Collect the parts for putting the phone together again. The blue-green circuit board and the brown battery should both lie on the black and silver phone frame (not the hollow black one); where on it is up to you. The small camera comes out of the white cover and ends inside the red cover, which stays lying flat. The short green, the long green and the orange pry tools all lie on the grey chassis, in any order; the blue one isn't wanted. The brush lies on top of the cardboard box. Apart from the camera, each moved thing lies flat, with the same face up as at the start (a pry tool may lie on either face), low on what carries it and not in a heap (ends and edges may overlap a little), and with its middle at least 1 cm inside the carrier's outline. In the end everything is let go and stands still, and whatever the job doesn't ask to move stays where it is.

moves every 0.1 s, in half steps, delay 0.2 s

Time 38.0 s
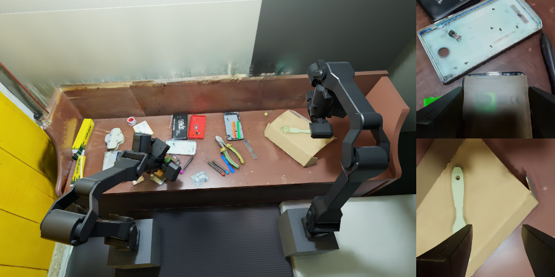C559 R590675367518598494485497401041 L459708353538578549579500439048

L502506500
hold
hold
hold
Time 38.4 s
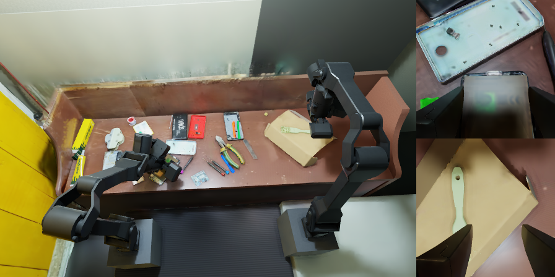C559 R590675367518598494485497401041 L459709353538578549579500439048

hold
L500498500500500502520
L500496500500500500520
L503484497498500500519
L505466495
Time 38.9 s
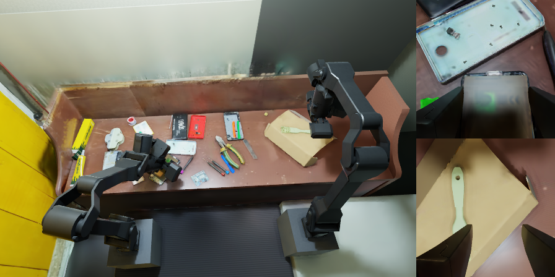C559 R590675367518598494485497401041 L459709353538579549579501439066

L521454485495514507500
L532448479488526513500
L525466484492520510500
L507488494498508502500
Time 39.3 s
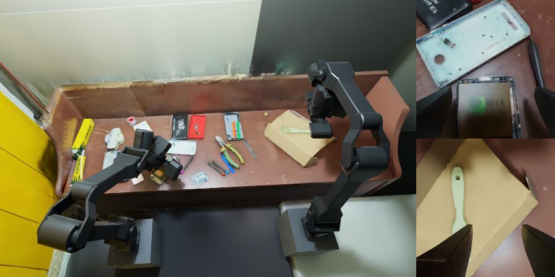C559 R590675367518598494485497401041 L463700351538582543574501432067

hold
hold
hold
hold
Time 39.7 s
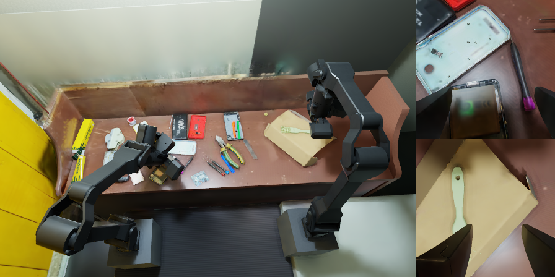C559 R590675367518598494485497401041 L463699351539583541571501430067

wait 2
L511504496497504503500
L544514485493512506500
L578526465488524511500
L601536448484534514500
L603538437485536515500
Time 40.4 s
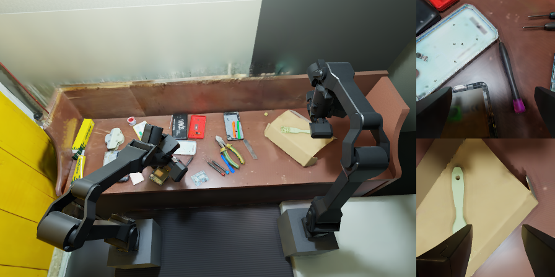C559 R590675367518598494485497401041 L471702347539586534565501424067

L587532438489530515500
L556522457494520511500
L521510483497508505500
L503502497
